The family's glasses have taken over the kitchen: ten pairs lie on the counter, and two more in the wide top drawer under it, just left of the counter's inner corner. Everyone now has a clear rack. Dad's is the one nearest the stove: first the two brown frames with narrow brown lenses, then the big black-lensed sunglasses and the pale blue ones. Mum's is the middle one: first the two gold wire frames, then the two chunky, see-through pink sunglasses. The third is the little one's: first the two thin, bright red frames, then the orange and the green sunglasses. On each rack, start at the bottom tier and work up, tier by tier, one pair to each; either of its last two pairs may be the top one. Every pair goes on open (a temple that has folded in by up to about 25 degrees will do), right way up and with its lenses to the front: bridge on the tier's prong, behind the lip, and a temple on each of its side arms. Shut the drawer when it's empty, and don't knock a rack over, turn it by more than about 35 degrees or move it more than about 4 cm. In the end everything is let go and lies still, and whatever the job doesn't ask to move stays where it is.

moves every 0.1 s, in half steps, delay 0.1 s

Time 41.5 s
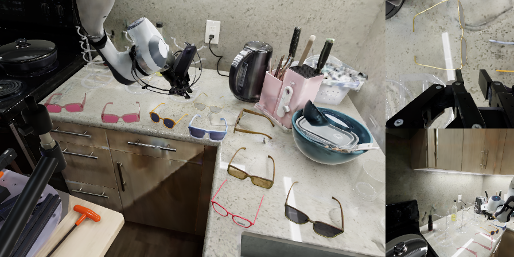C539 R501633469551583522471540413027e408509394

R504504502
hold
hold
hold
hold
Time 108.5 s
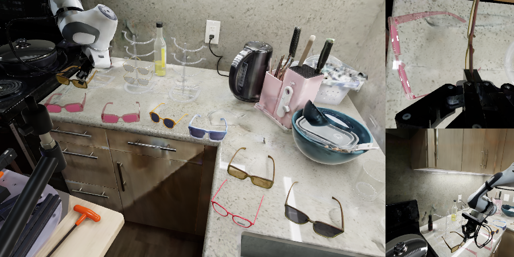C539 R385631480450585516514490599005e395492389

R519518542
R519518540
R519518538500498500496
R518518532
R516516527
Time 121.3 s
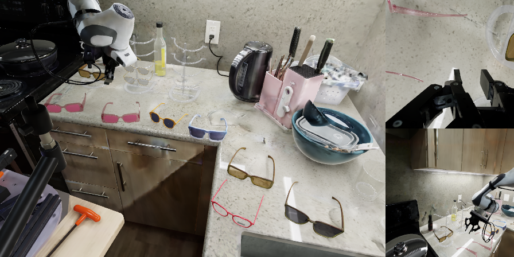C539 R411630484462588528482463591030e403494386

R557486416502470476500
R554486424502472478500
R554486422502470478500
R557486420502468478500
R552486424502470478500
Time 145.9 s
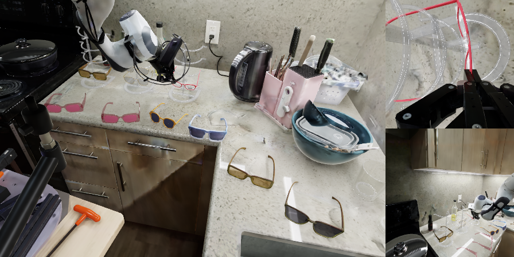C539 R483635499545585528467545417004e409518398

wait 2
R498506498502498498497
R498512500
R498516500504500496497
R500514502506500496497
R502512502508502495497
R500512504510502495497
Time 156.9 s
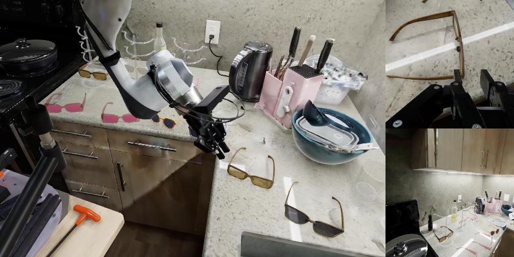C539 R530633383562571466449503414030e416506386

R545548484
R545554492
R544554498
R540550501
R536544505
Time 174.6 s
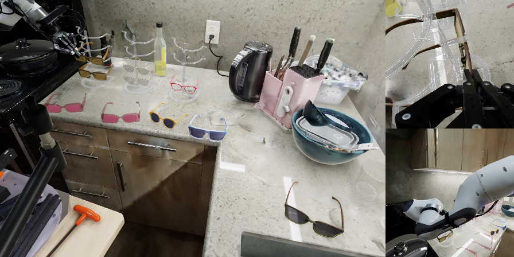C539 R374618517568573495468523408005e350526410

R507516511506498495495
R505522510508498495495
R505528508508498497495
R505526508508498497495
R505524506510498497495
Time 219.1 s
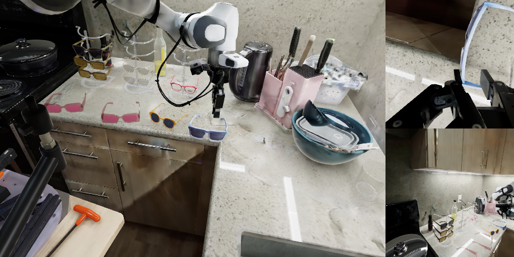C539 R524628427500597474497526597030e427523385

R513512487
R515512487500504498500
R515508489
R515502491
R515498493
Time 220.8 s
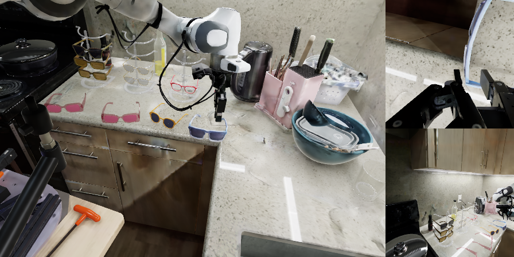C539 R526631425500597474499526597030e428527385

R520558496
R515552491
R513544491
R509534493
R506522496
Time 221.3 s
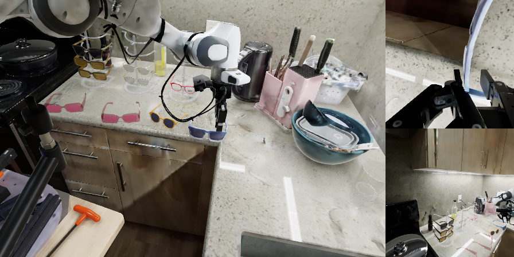C539 R528641424500596473499527596030e430535385

R506516498
R504514498
R504516498
R504518496
R504520496
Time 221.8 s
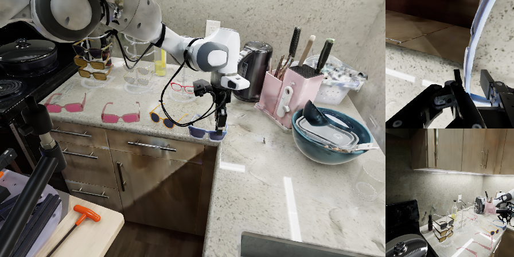C539 R528644423501596473499527596030e430537384

R504514496
R504508498
R504502500
hold
R502500502504502502470
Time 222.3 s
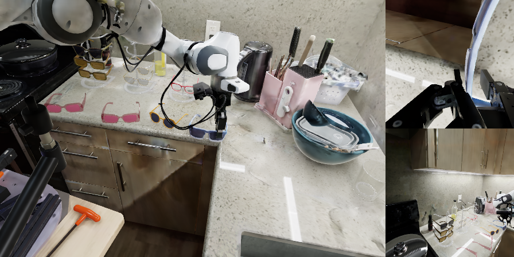C539 R528647422501596473499527596030e431539384

R502500502504502502470
R500502502502502502474
R498502500500502502484
R496502500500500502493
R494502500498500502493
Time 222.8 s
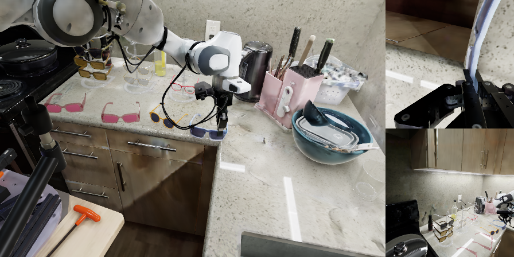C539 R530646423501597475500525597007e431539383

R492502497498500502493
R492502497
R492502497
R494502496
R494502496
R496502496
R496502496
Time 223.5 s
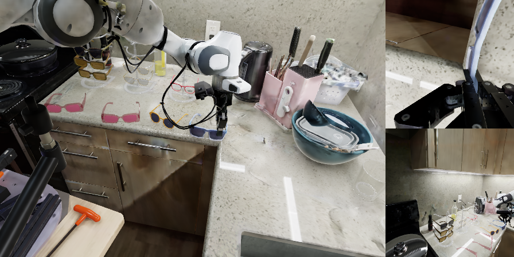C539 R529646423500597475499525597007e431539383

R498502496
R498502496
R498502496
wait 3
R498484496
R498466496
R491438491
R483410489
R463388491502500498493
R444372495
R421384506508500499493
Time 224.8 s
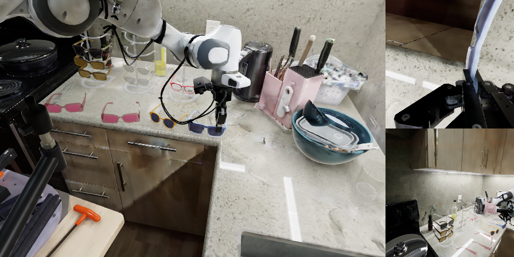C539 R527640422499596474500526596007e429532384

R409402513512498497493
R407424514514498495493
R402440516516500495493
R398448520518502495493
R396448526518502495493
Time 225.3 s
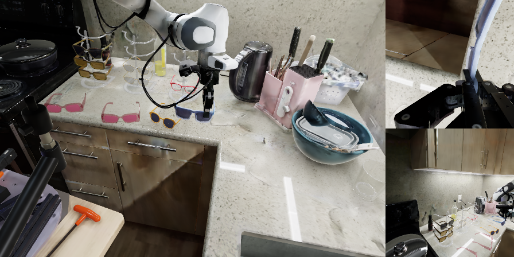C539 R514628426499597477498523597007e421512386

R420456522516502495493
R418454525518502495493
R418452527520504496493
R409450533522504496493
R425454528520504496493
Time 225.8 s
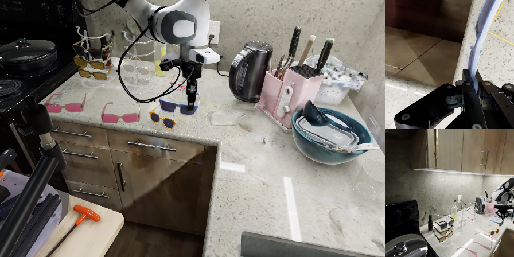C539 R500624430500598482498518598007e413500385

R421452530522504496493
R417452531522504496493
R409450535524504496493
R427456528520504496493
R423454530520504496493
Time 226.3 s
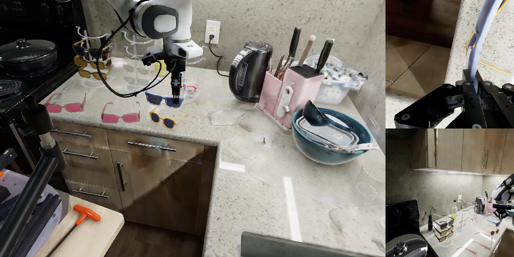C539 R487621436500599489498511599007e406492382

R419452532522504496493
R411450535524504496493
R427454528520504496493
R423452528520504496493
R421450530520504496493
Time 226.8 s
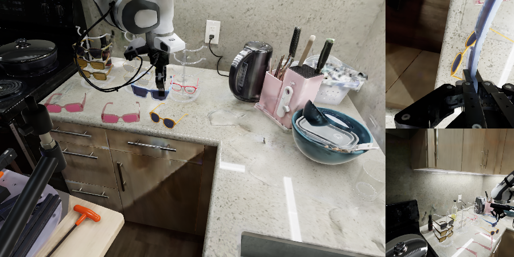C539 R474617441501600496498504600007e399485379

R411450533522504496493
R430454526520504498493
R426454526520504498493
R423452528522506496493
R415450533524506496493
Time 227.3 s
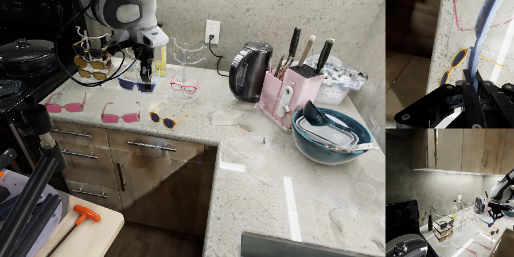C539 R461613447501600502498498600007e394480375

R432454527520504496493
R428452526520504496493
R426452526520504496493
R415450531522506496493
R432454525520506498493
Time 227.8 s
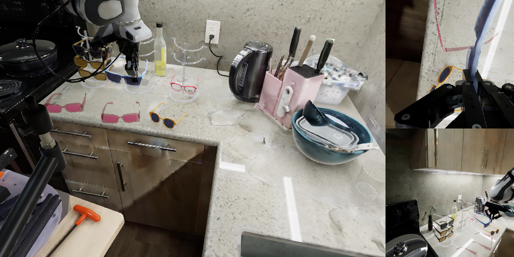C539 R448610452502600509498491600007e388476372

R428452524520504498493
R426452526522504498493
R417450529524506496493
R434454523520506498493
R430454522520506498493
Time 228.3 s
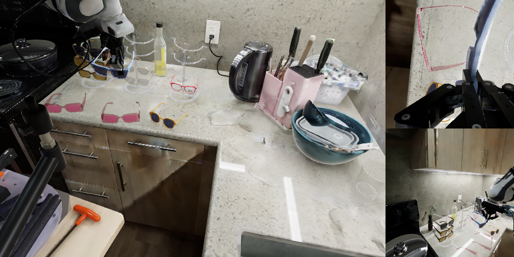C539 R434606458502599516498484599007e384472368

R428450524520504498493
R419448530522504496493
R436454521520504498493
R432454523520506498493
R430452522520506498493
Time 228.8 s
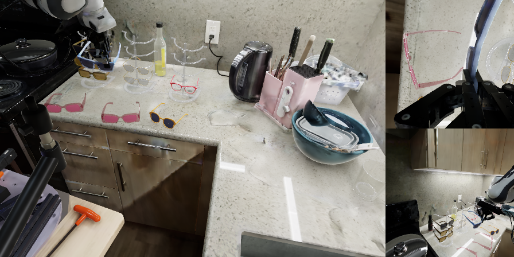C539 R420602464503597523498477597007e379470365

R421450528522506496493
R436454521520504498493
R434454521520504498493
R434452523520504496493
R423448528522504496493
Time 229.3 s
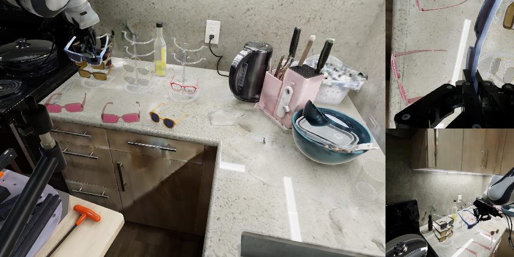C539 R409599468503595530498470596007e376469363

R440454519518502495493
R438454523518502497493
R442452527518504497493
R441452531520504498493
R456456523516502497493
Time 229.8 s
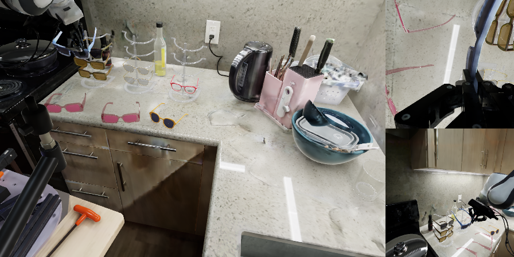C539 R396596474504593536499464593007e373468362

R468460527516502497493
R479462532514502497493
R485464537514502497493
R487466541514502499493
R491470535512502499493
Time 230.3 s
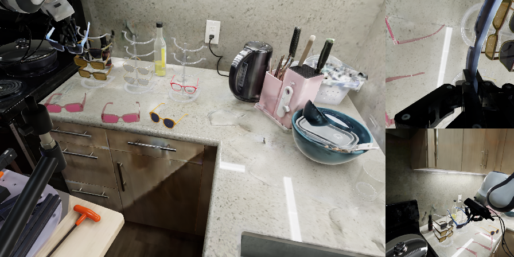C539 R390593478505592539498461592007e372468362

R497476536510502499493
R499480534510502499493
R501480536510502499493
R503482536508502499493
R503480536508502499493
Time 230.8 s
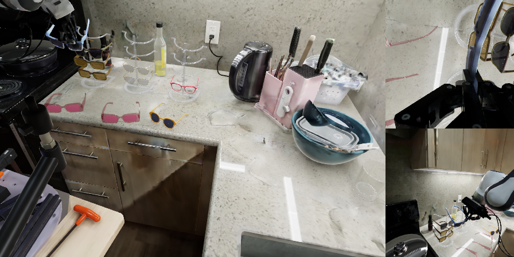C539 R389592482505591540499460591007e371469364

R501480532508502499493
R500482526508502499493
R500482520508502499493
R501482516508502499493
R501480514508502499493
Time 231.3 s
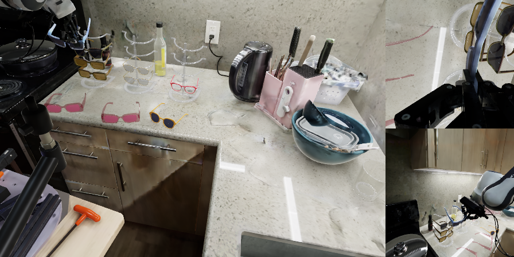C539 R389592484505591541499459591007e372470366

R501478514508502499493
R501480512506502498493
R501486508
R502490502
R502494498
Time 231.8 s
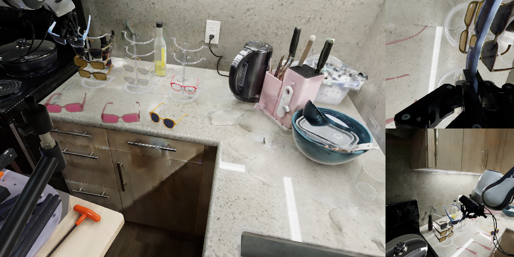C539 R389590487506590543499457590007e371470366

R500496496
R500498496
R498498496
R498498496
R498498496
R498498494
R500500494
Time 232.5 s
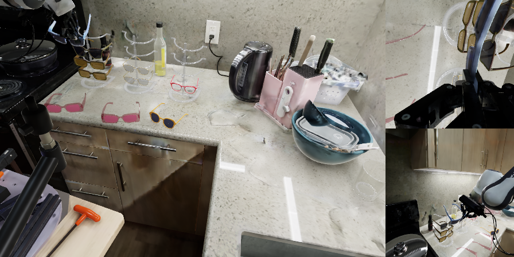C539 R390590487506590544499456590007e371470366

R500502494
R500502494
R500502496
hold
hold
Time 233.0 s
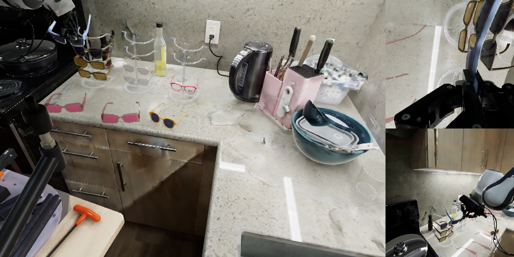C539 R390590486506590544499456590007e371470366

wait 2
R501500512
R502500526
R504500545500498500493
R507502563
R508508573
R510514579
R510518579
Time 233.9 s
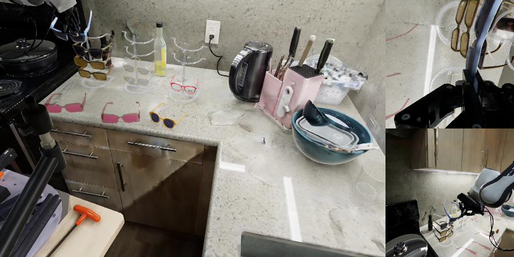C539 R390587492506589545499455589007e372471368

R510520577
R510518573
R510518571
R511518565
R511518561
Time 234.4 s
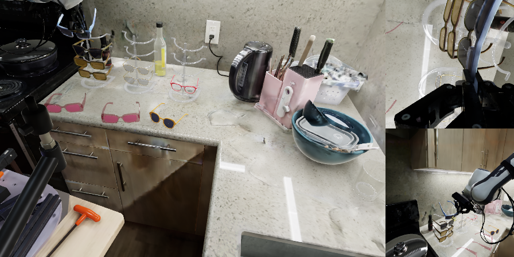C539 R392588502507589545499455589007e372474375

R511518557
R510518555
R508518553
R506520551
R506522547
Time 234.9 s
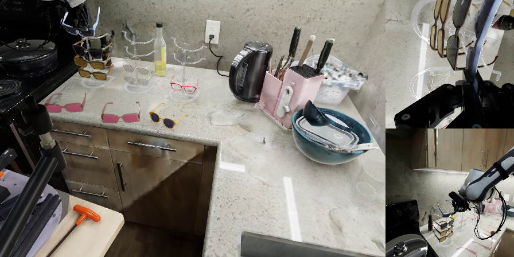C539 R393588508507589545499455589007e373477379

R505522543
R505522537496496504493
R503520532492496503493
R502518530490496505493
R500516530488496505493
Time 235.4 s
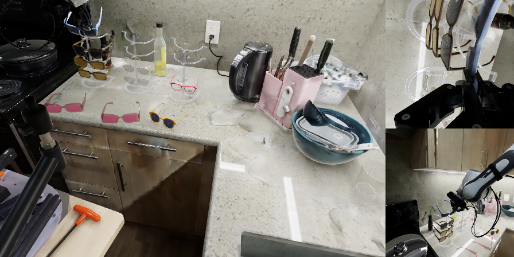C539 R394589512507590543499457590007e373480382

R500516530485496507493
R498516530485496507493
R498518530485496507493
R496518526490496505493
R496520524494496505493
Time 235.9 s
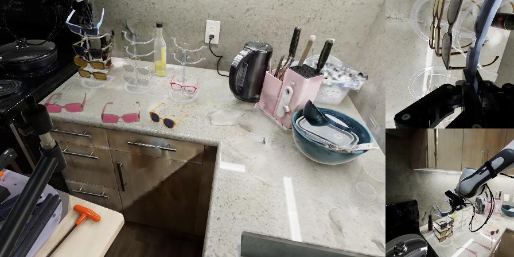C539 R395588514506593536499464593007e373481385

R496520520496496506493
R495520518498496506493
R495518516498496506493
R495516516
R497510512
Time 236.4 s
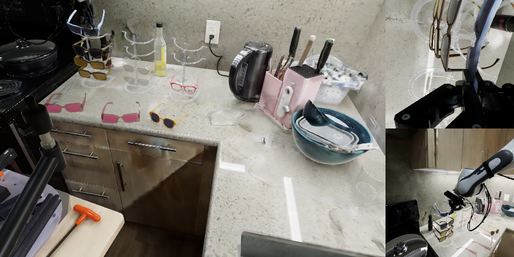C539 R395590515505594535498465594007e374483386

R497504508
hold
hold
R498496496
R500498496
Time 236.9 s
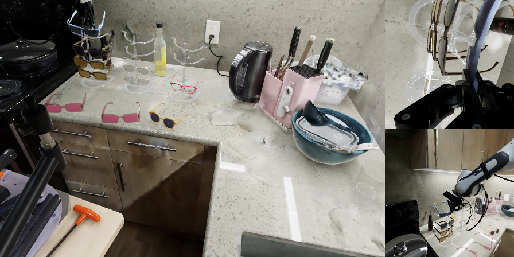C539 R394591517503594535498465594007e375485388

R500498494
R500498494
R500498494
R500498494
R500498494
R500498494
R500498494
R500498494
R498498494
R498498496
R500498496
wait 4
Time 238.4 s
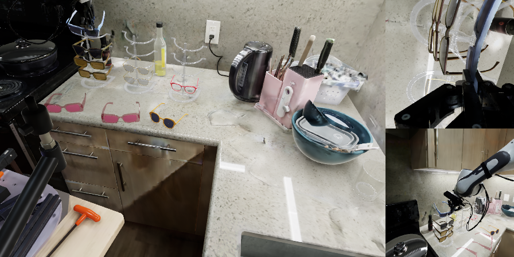C539 R394591516503594534498466594007e375484388

hold
R500512500
R498522500
R498522502502498498493
R500524504
R499524510
R499526512506496498493
R499526514506496498493
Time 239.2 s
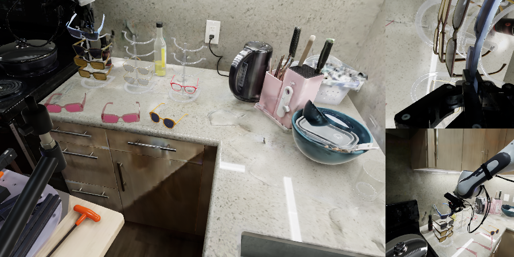C539 R394593514503594533498467594007e375484388

R499528516512498499493
R500528520516500497493
R499524518516500497493
R499518516512498499493
R497512516508498499493
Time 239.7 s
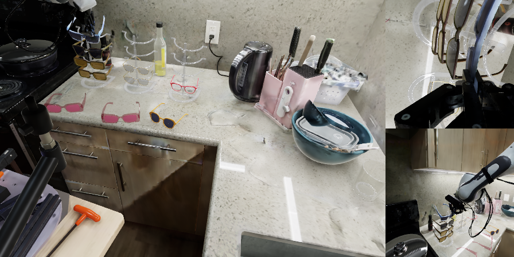C539 R395596514504593537497463593007e375484388

R497508518506498500493
R497506518506500500493
R497506518506500500493
R499508516
R499508512
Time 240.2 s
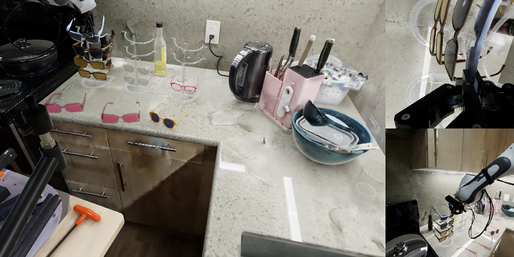C539 R394597515504592539497461592007e375485388

R501506510
R501502508
R500498506
R500496506
R500496504
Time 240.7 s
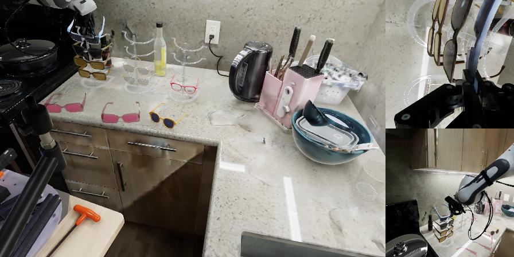C539 R394598516504591540497460592007e375486389

hold
hold
hold
hold
hold
R500502498498500500518
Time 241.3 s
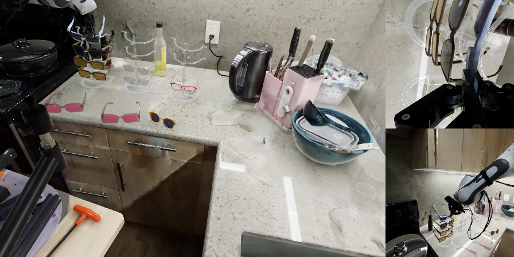C539 R394598517504591541497459591007e375486389

R500502498498500500518
R500502498498500500518
R500500498498500500508
hold
hold
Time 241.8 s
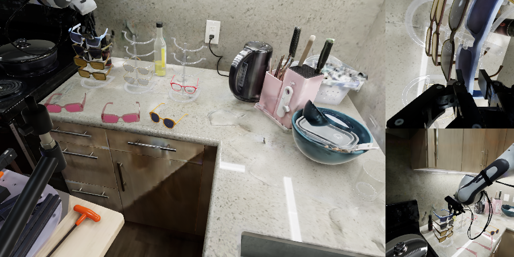C539 R394598517504591541497460591025e375486389

hold
hold
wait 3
R500486498
R500474498
R501456484
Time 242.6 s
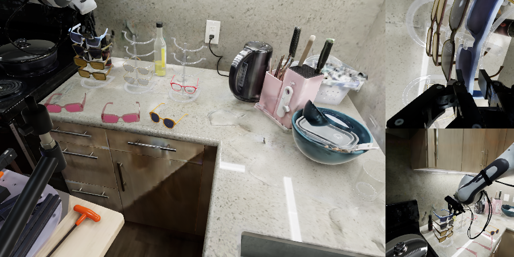C539 R394597517503592540497460592025e375485389

R498440470
R503434442500500500508
R505432416502500498508
R505448412500500498506
R518460401502500500500
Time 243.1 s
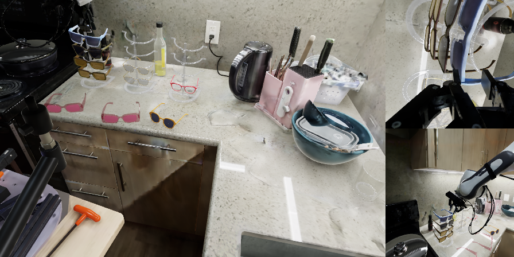C539 R395589514504591541497459591033e375481384

R531470396504502500500
R538476397506502500500
R548480398510504499500
R550482400512504499500
R552484400514504499500
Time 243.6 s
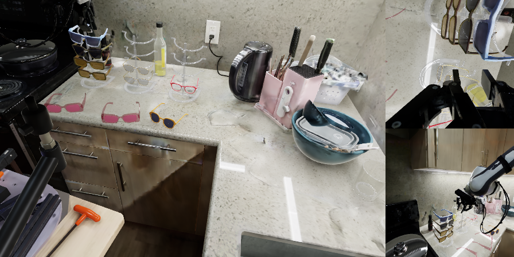C539 R402585500504591541498459591033e375474373

R537486421512502499500
R539486421512502497500
R543486419512502497500
R551486414512504497500
R544488425510504495500
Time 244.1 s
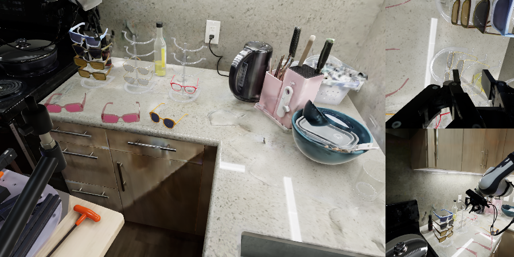C539 R411584487503589545501455589033e377470365

R546490424510504495500
R549494422512504495500
R555498414512504495500
R546498427509504493500
R550504426509504493500
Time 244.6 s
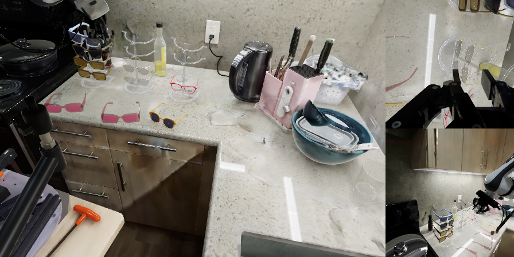C539 R420585476503586550503450586033e377468360

R550512424509504493500
R559520417511504493500
R550516428507504491500
R554520426505506490500
R554524424505506492500
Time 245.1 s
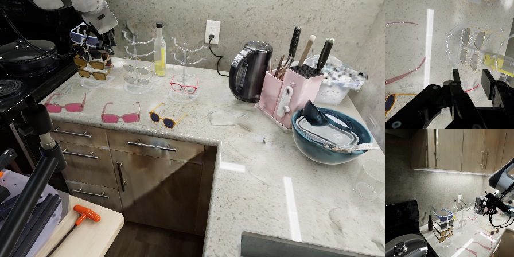C539 R429588466504583555504445583033e378467357

R559530417505506492500
R550526426502506494500
R550532424502504494500
R552536424504504496500
R559544417504504498500
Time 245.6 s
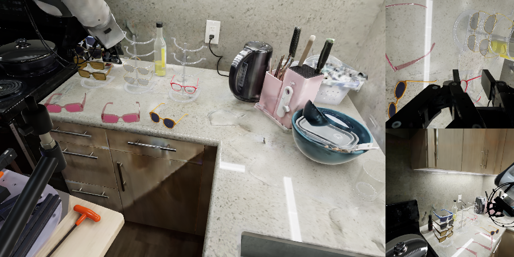C539 R437592457507581559505441580033e380467357

R550540426
R552544424500504498500
R550548424502504498500
R553556418502504498500
R544548427
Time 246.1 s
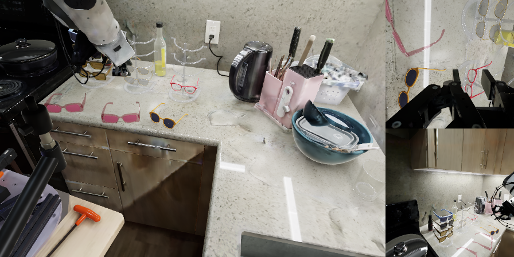C539 R446598447508578563505437577033e384468357

R544554425500504500500
R542560425500504500500
R547570422502506500500
R536560431
R538566431
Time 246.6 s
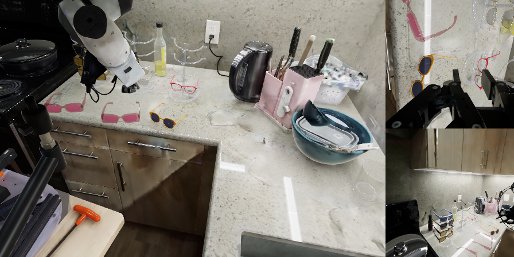C539 R455606437509575566506434575033e390470358

R538570431500504500500
R542576429
R537566439
R541572437498506502500
R541574437500506502500
